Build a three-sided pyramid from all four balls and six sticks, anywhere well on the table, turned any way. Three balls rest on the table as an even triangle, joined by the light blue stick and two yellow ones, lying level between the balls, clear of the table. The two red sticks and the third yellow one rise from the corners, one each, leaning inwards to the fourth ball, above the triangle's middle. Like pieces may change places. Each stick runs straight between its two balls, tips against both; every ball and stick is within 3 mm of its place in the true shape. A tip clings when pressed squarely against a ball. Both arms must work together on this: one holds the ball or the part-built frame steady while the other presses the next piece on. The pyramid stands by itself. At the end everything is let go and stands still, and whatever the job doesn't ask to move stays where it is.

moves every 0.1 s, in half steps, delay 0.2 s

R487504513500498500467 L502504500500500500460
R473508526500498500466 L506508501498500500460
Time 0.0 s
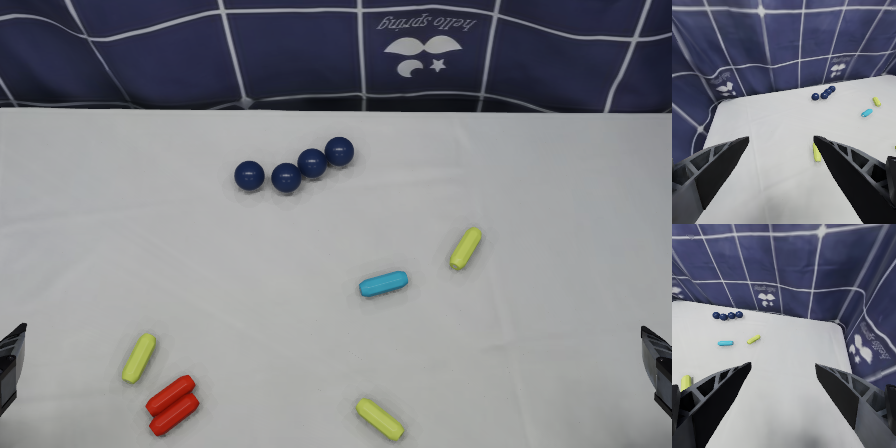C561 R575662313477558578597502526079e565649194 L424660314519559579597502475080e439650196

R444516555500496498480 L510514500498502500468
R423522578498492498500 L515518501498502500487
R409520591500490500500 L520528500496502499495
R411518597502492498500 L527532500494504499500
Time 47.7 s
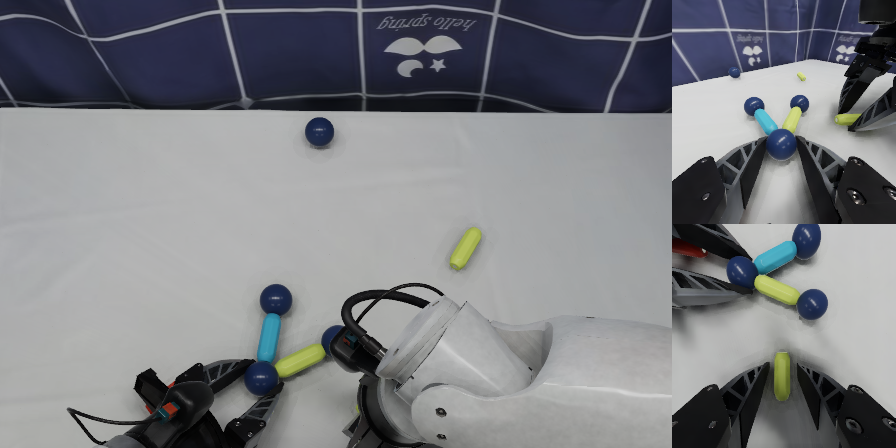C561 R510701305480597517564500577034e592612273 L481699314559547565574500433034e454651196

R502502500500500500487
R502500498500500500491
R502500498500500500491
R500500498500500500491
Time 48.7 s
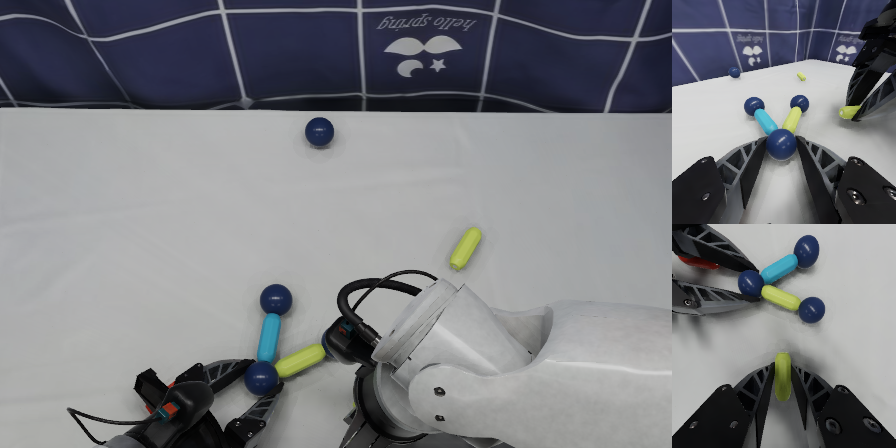C561 R506693308480597515563502577018e588607278 L481699314559547565574500433034e454651196

R421472595504492501490
R431488577504492501490
R463516539e442474527
R483530514e465474518
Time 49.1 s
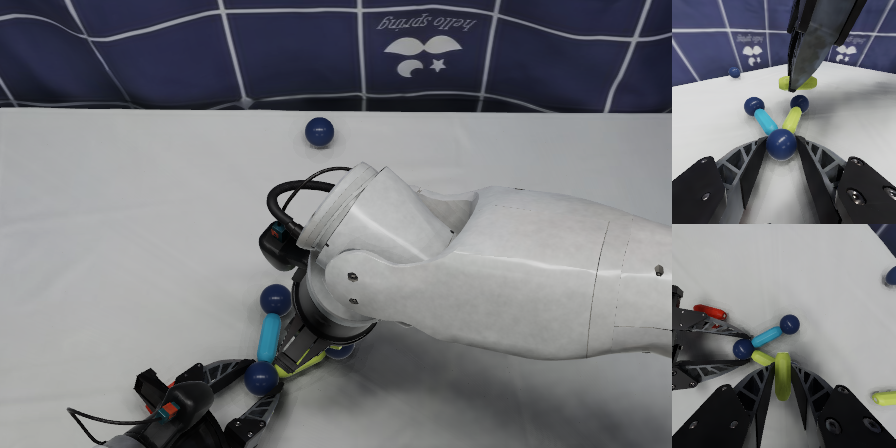C561 R493688326479597515559500581018e576602287 L481699314559547565574500433034e454651196

R500516508
R498500509
R499496504
R498498502
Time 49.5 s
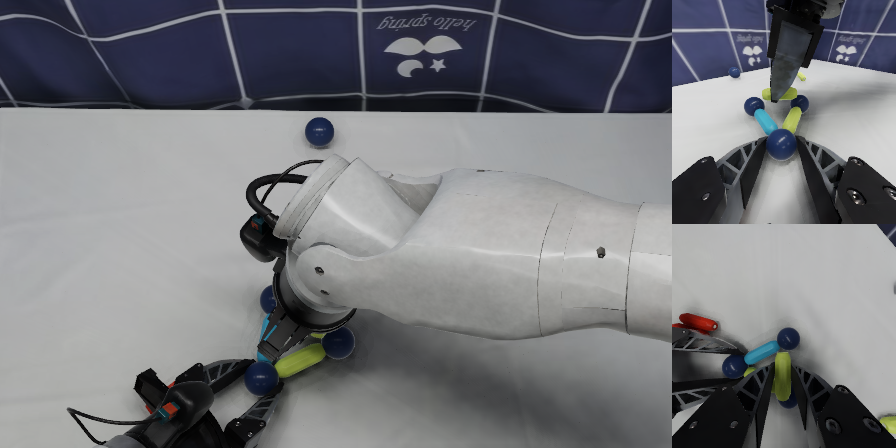C561 R491692328479597515558500581018e570600289 L481699314559547565574500433034e454651196

hold
R499506504
R497514507
R499520504
R500524498e481482508
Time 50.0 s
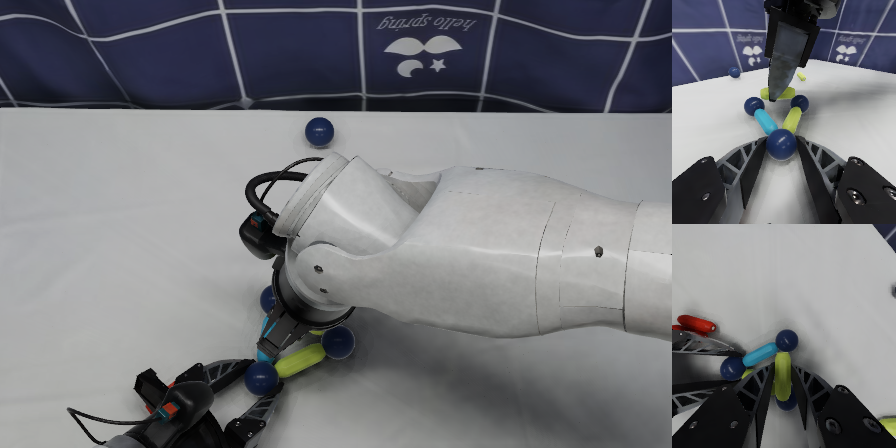C561 R491693329479596516558499581018e569600290 L481699314559547565574500433034e454651196

R502524498e480476511
R502514508
R500510508
R500512502
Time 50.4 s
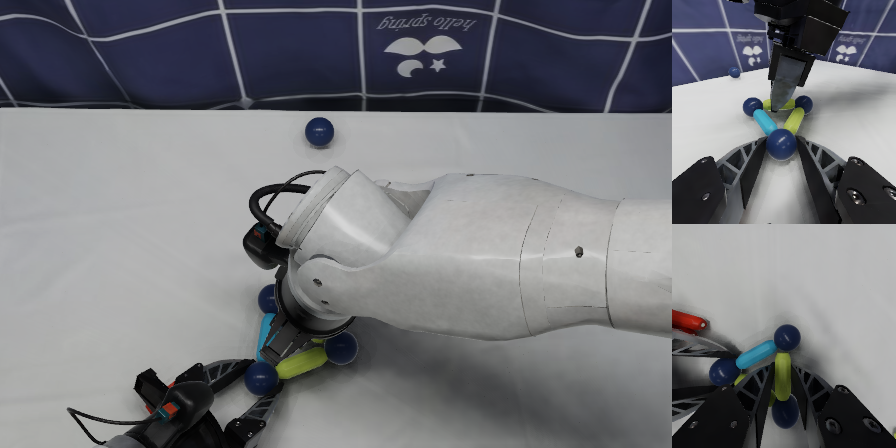C561 R491697329479597515558500581018e567598291 L481699314559547565574500433034e454651196

R502510498e491492504
R503508497e491490504
hold
hold
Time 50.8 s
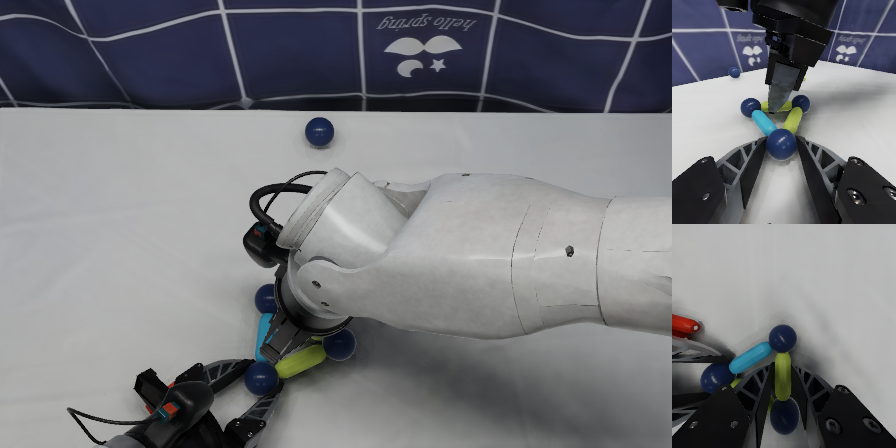C561 R491699329479596515558500581018e565598291 L481699314560547565574500433034e454651196

hold
hold
R498500500498502500514
R498500500498502500512
R500500500500500500508
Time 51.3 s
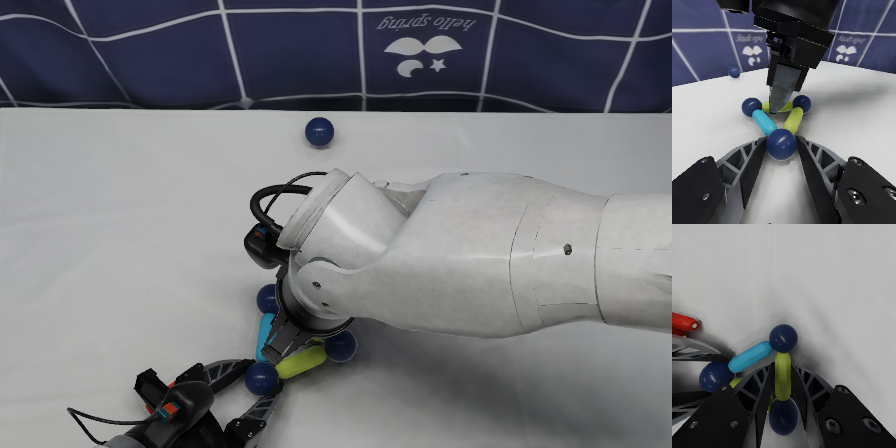C561 R491699329479597515558500581020e565597291 L481699314560547565574500433034e454651196

R500500498
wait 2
R503482497
R509466496
R526456507504482491500
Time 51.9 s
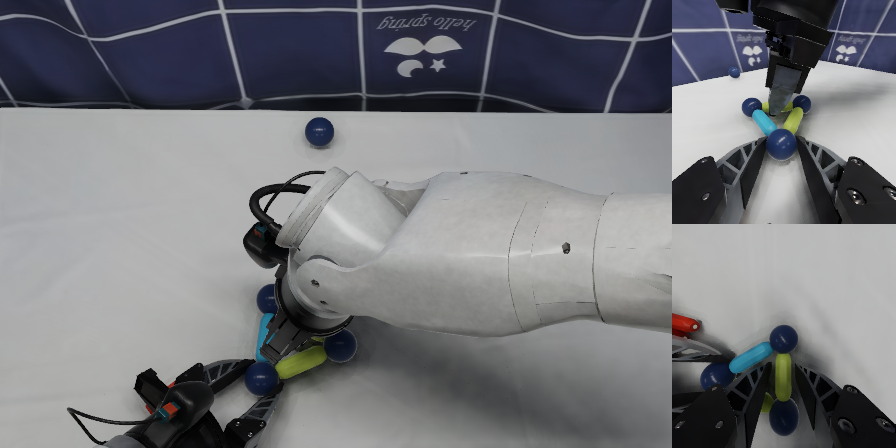C561 R491698329479597514558501581028e565595291 L481699314560547565574500433034e454651196

R544454515506464480500
R558466530508446470500e467416509
R564480541510434461500e441410511
R566480551513428458500
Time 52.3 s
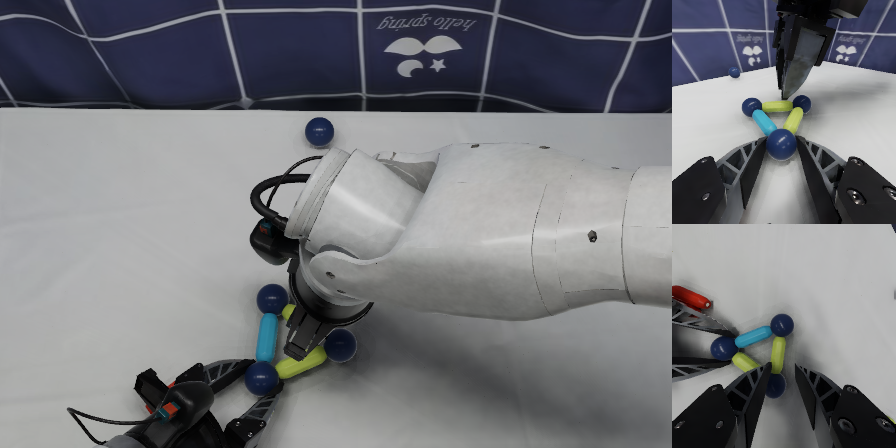C561 R499692329488599511536494593028e564587292 L481699314559547565574500433034e454651196

R560478548513428458500
R566482547511428459500
R561482544509428459500
R565484543511428457500
